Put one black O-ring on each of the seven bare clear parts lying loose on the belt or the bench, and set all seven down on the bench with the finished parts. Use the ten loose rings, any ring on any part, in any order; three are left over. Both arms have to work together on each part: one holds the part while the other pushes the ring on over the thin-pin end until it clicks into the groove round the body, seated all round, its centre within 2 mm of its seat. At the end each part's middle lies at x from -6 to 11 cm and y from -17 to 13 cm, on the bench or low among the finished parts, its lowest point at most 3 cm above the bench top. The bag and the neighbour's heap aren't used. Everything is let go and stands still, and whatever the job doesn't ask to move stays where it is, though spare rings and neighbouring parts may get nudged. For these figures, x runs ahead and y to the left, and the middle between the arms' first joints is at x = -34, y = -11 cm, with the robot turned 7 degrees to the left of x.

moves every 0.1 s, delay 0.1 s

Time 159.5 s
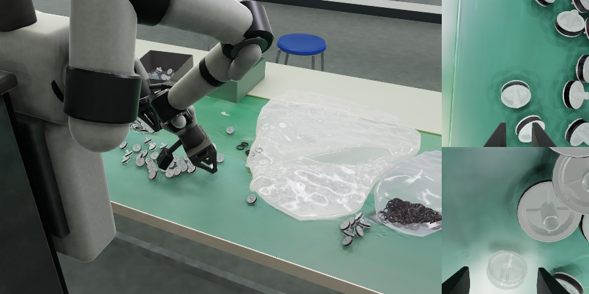C534 R495672477544589509472504596039e509563426 L457659508538586466461482410014e377568479

R499505502 L494487511502505489500
R499502502 L493488511502505490500
R498501502500500500476 L494488511502505490500
R499500502500500500476 L495488511502506489500
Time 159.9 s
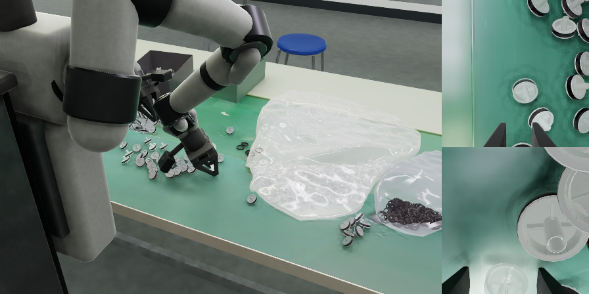C534 R495673477544589509472504596027e509564426 L456653512548580464451490413014e373568478

R498498501500500500488 L493490511502505489500
R498495501500500500494 L492492510502505490500
R498491501500495499494 L493493509501505490500
R497487501500490498494 L494492509501505490500
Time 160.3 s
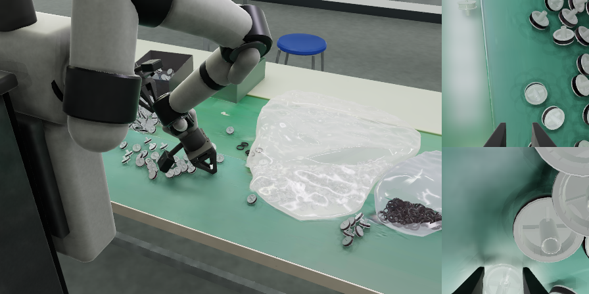C534 R494673478543590510471503596021e508563426 L455648515556573461445499417014e370569478

R497483501499485497504 L494493508501505490500
R496480503499482497500 L496493506501505490500
R493476510500481497500 L497494506502505489500
R491476514500481497500 L498494504501506489500
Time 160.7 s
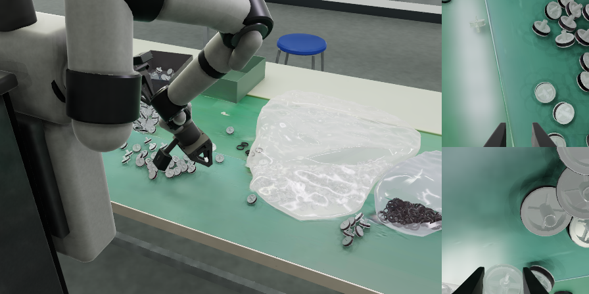C534 R491667478542589518450506587021e508556426 L452644518563565458439508421014e370573477

R487478518500481497500 L501494502500506489500
R484480519500481497500 L504493501500505489500
R480482521500480497500 L507496498501505488500
R481484520499480497500 L507499496501505488500
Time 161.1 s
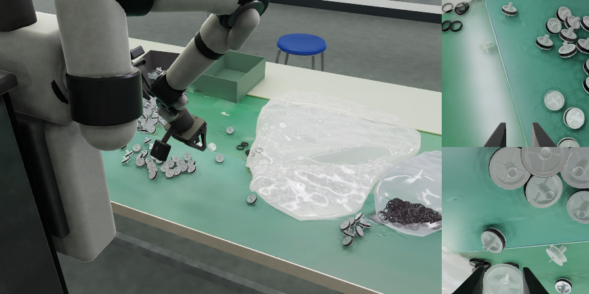C534 R484658486538588530427509568021e505548427 L453640519569555453434520427014e371578477

R484486520499480497500e494491502 L507503494500504491500
R486487520500481497500e495493502 L507504493500503494500
R487488519500482497500 L506502496500501497500
R489489518500481496500 L504501498
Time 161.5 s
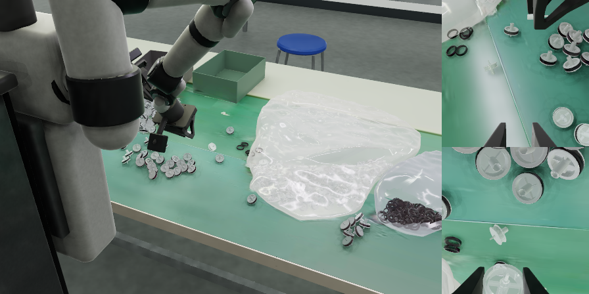C534 R478654492532587538412513545021e502544428 L455641517571549450433526430014e373582477

R486490518500480497500 L503501499
R487491516500480497500 L502501500
R489491515500481497500 L502502500
R489491514500481497500 L501501500
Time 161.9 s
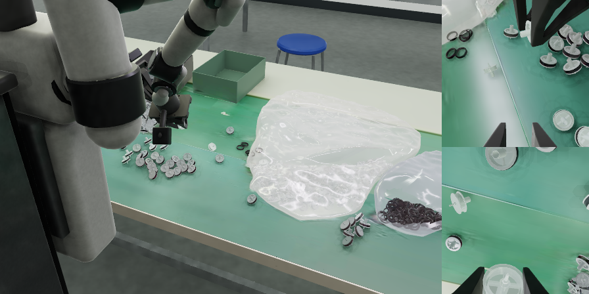C534 R473651498523586545403517518021e498541430 L455641517571549450433526430014e373582477

R489492514499480497500
R491493513499480496500
R491493513500481496500e495498503 L502501500
R490494511500481497500e496499502
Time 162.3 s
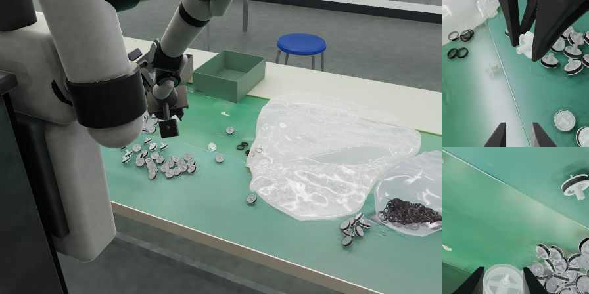C534 R469649503514586549403522490021e494539432 L455641517572549450433526430014e373582477

R491494511499481498500
R492494510499481497500
R491493510500480497500
R492495508500480497500
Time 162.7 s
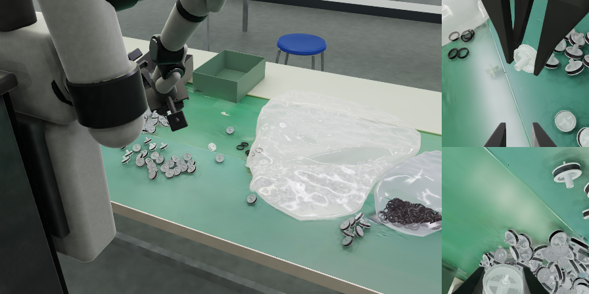C534 R466647507504587550408523467021e492538433 L455641517572549450434526430014e373583477

R494495508499481496500
R494495508499482497500
R494496506500488498500e499502501
R496497504500489498500e502503501
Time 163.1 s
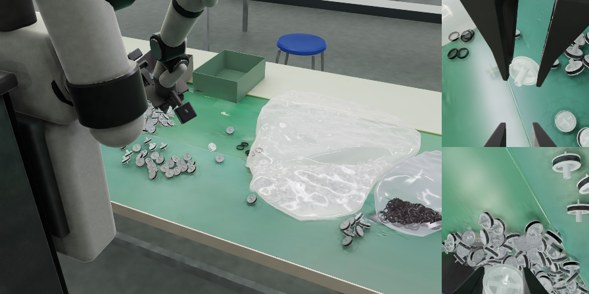C534 R463645509494587548422526443021e489538434 L455641517572549450434526430014e373583477

R496497504500488499500
R499497504500489499500
R498497505500488498500
R494497504500485498500
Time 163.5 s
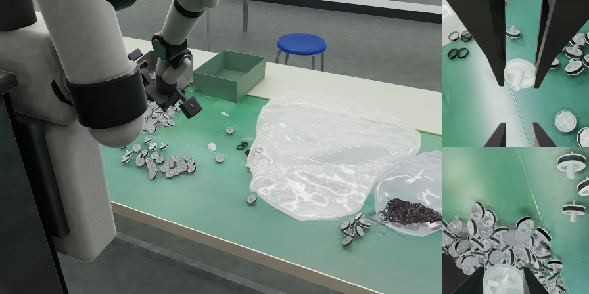C534 R463644510489588546431527432021e489538434 L455641517572549450434526430014e373583477

R493497504500487499500
R495497504500489499500
R496497504500488499500e502504501
R497498503501492499500e504504500
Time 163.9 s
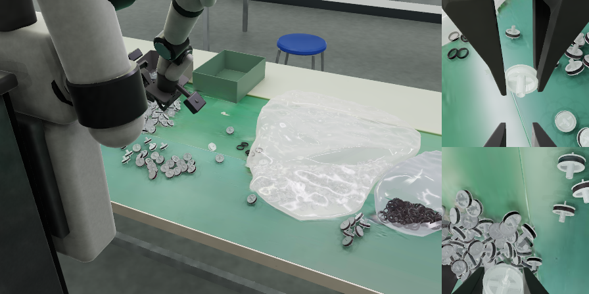C534 R461644511483589542446528421021e487539435 L455641517572549450434526430014e374583477

R497499502
R502499501
R502500500
hold
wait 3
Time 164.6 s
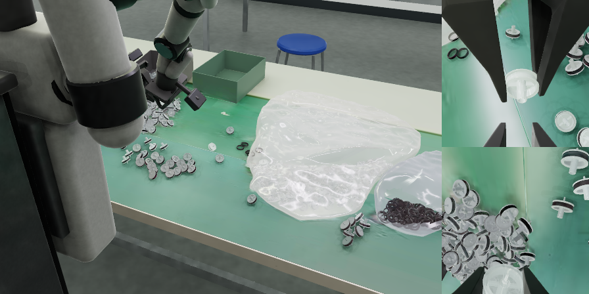C534 R460643512481589542450528418021e488539436 L455641517572549450434526430014e373583477

hold
hold
L501500498
L503501497
L504502494
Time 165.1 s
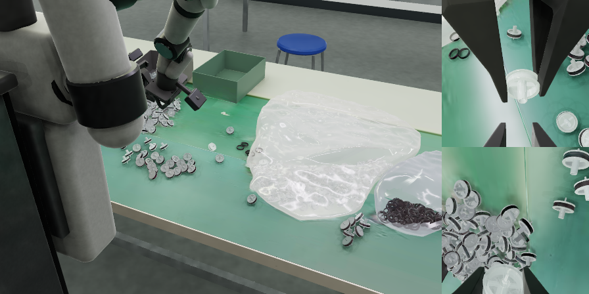C534 R461643512481589543450529418021e488539435 L456641516572548450434526430014e374583477

L504501494
L504501494
L503501497
L502501497
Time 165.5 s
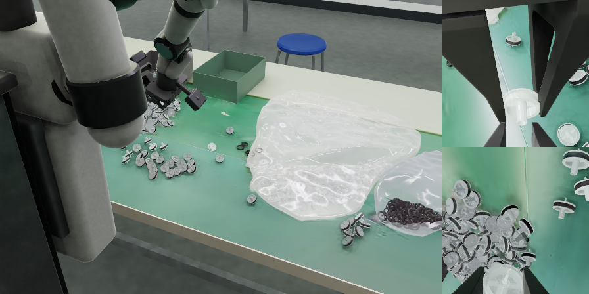C534 R461643512481589543450529418021e488539435 L458642515572548450434526430014e374583477

L503500496
L502500497
L502500496
L502500497
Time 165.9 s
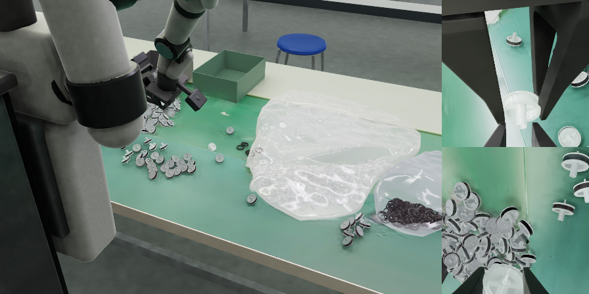C534 R461644511482589542450529418021e488539435 L459642514572548451434526429014e373583477

L501499497
L500499498500501500485
L500500498500501500485
hold
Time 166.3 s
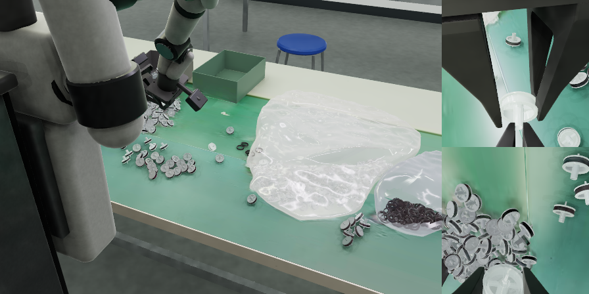C534 R462644511482589542450529419021e488540435 L459642514572548450434526429000e373583477

R498499501
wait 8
L496499502
L493498505
L494498505
L495497505500500500515
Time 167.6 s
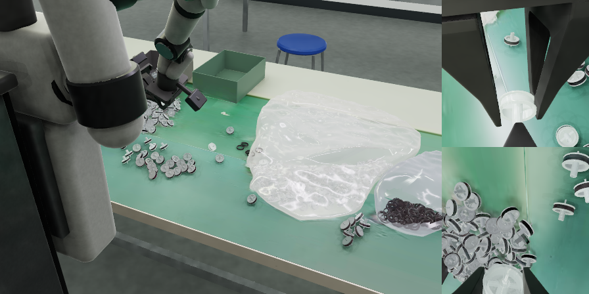C534 R461643512481588543449529419021e488540435 L458642514572549450433526430000e373583477

R503501499 L494497506500500500515
R503501498 L494496507500499499513
R502501499 L496497506
R502501499 L499498503
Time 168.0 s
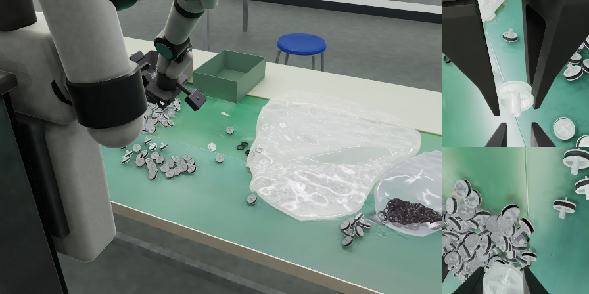C534 R461643512481588543449529419021e488540435 L457642515571549450433526430014e373583477

R502501499 L501498501
L502499500
L503500499
L502500500
L502500500
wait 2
L503500499
L505500498
L506500497
L505501498
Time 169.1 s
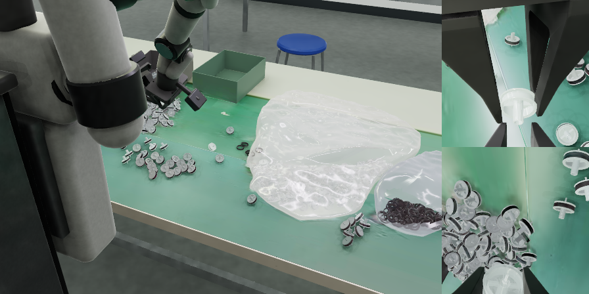C534 R461643512481589543449529419021e488540435 L458642514572548450434526430014e373583477

L505501497
L505501497
L504501498
L504500498
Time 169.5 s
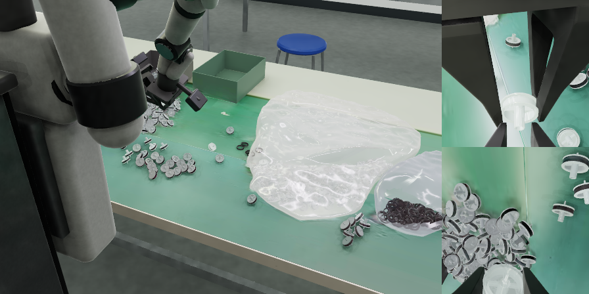C534 R461644511482589542450529418021e488540435 L459642513572548450434526429014e373583477

L505500497
L505500497
L503499497
R498499501 L503499498500502500486
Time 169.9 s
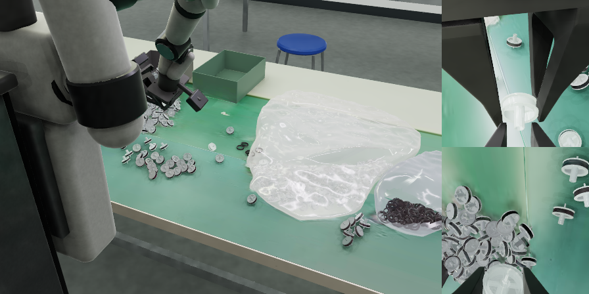C534 R462644511482589542449529419021e488540435 L460642513572548451434526429014e373583477

R498499501 L503499498500502500486
L503499498
L502500498
L502499499
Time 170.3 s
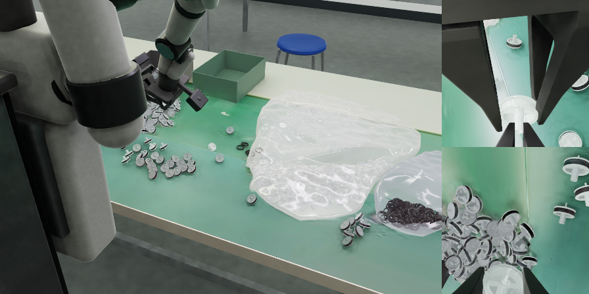C534 R462644512482589542449529419021e488540435 L460642513572548450434526430004e374583477

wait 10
R498500500500500500514
R498500500500500500512
R499500500500500500508
R502501499 L497501501
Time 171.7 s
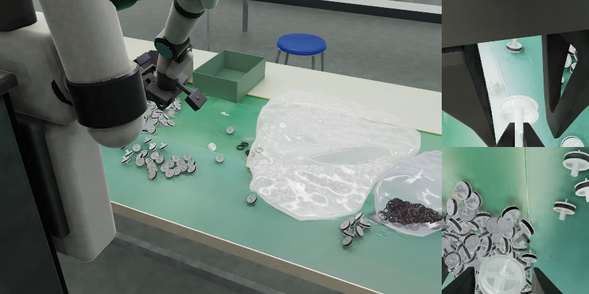C534 R461643512482589543450529419033e488539435 L462642512572548449433526430004e374583477

R503501499 L497501501
R502500499 L498501501
R505497496 L497500503
R507494493 L496500505
R517493485500503501500 L509503502503497502496
R525494478500506501500 L521506499506493504496
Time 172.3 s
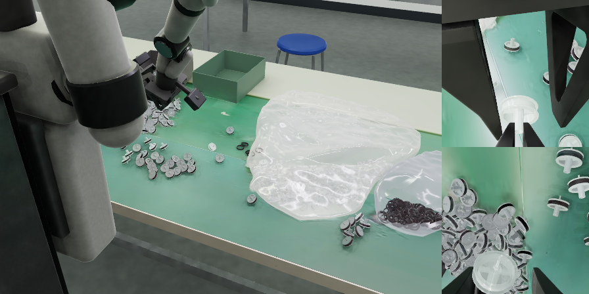C534 R461641509481588543449528419033e490537433 L461643513571550450433526430004e374582477

R530500472499507501500 L530507494508492504496
R530501475501507501500e527494478 L531504494509493504496
R530503474501507501500e529497477 L529507495509493505496
R531505473500508501500 L529507494508493505496
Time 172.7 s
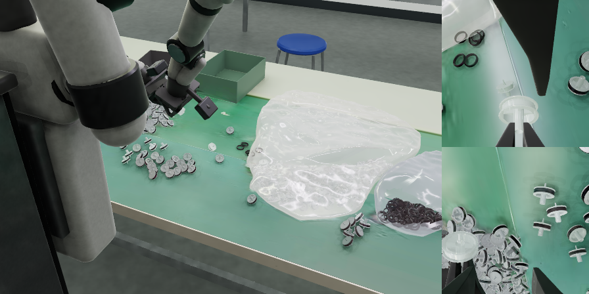C534 R471642498482588544441526423033e498533426 L473646510572560464439529427004e375580478

R530508473500507501500 L530506493508493504496
R529509472500507501500 L531505491508493504496
R520504483501505501500 L521503495506496502496
R519504484501505501500e520505481 L520503496506495503496
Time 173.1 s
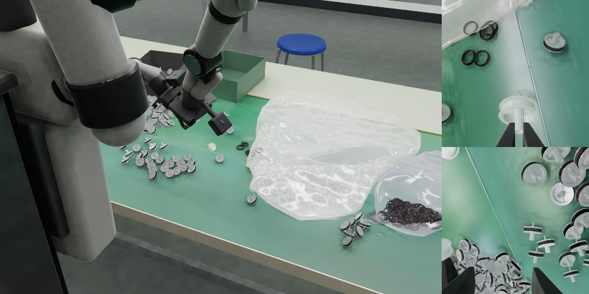C534 R480645488484588544435524428033e505533419 L482649506570566474443532425004e378578478

R522506480501506501500e524507476 L524507496508493504496
R526510475500507501500 L525507493508494504496
R529513472499508501500 L530504490509494504496
R525510474500508502500 L528506494511491506496
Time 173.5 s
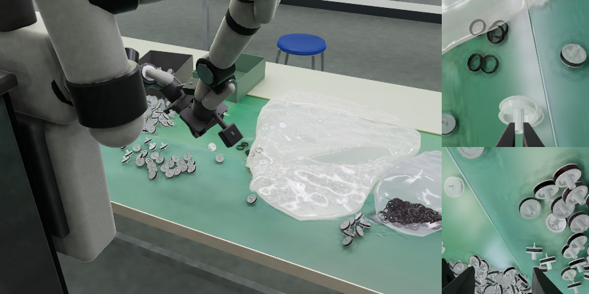C534 R488648479486588546428523434033e512535411 L491653504567574490448536423004e384579479

R517506482500506501500e516507479 L522503493508494503496
R518507481500507501500e517509477 L522503492508494503496
R520507480501509502500 L522507497511491506496
R525510475500510502500 L524509494512490507496
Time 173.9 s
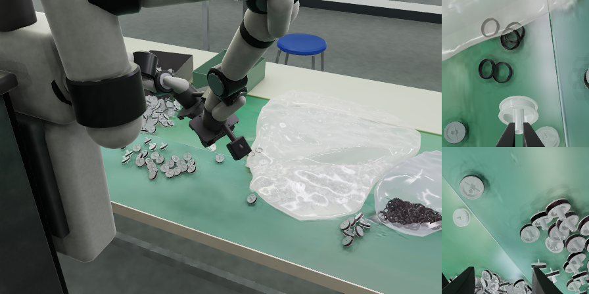C534 R495650472488587548421521442033e517536403 L498656502560579507454542422004e392581478

R523510476499510503500 L527506492512491506496e534515494
R517507481500510503500 L521509497513490507496
R516507482500510502500e511509477 L517511495511490507496
R510505488500506502500e510509481 L511507495507494504496
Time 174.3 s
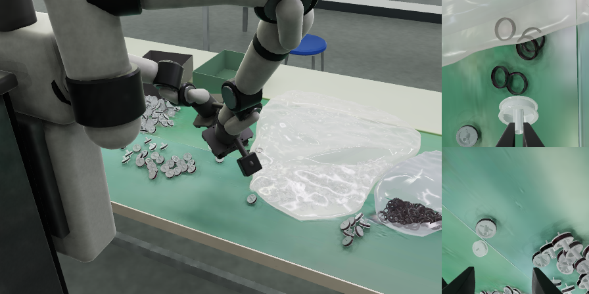C534 R501653464491586549414518453033e520538396 L507659500550582528460551424004e404585476

R511505489500506501500 L511505497507495503496
R510504489500507501500 L507508502508493504496
R509503490500506501500 L505510499506494504496
R507503492500506502500 L508506496503498501496
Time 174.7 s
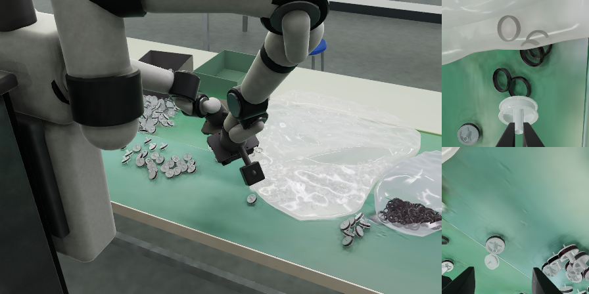C534 R504654461493586550411517458033e522540391 L510661500544582537462555425004e412587473

R507503492499506502500 L505505501
R506503492499505501500e505506488 L501506503
R505502494500504501500e505506488 L501506502
R505503493500504500500 L503503501
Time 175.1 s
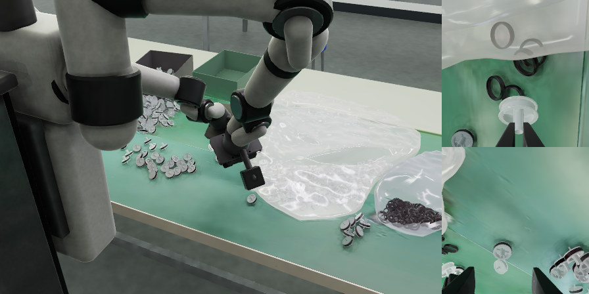C534 R506654460494586551408514464033e523541388 L511663499542582539463555425004e415589472

R506504493499504500500 L504503501
R504503494500504501500 L503503502
R504503494500504501500 L502504501
R504501495500503500500 L502502501
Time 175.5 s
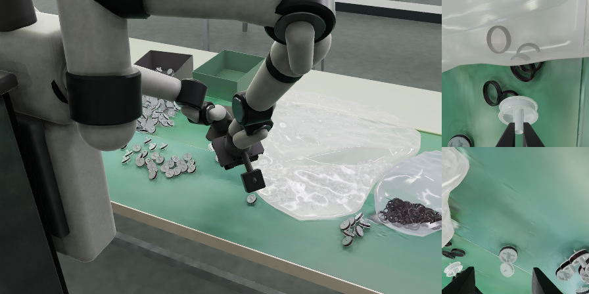C534 R508655458496586551406514469033e524541386 L511665499542582539463555425004e416590471

R502501497 L502501501
R501501498 L502499502
R502501498 L501499502
R502501498 L501499502
R502501498 L501499502
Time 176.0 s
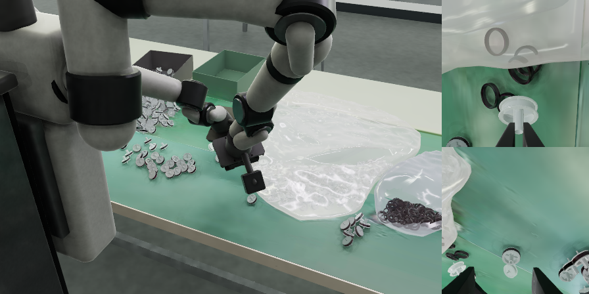C534 R508655458496586551406514469033e524541386 L512665499543582539463555426004e416590471

R501501498
hold
hold
hold
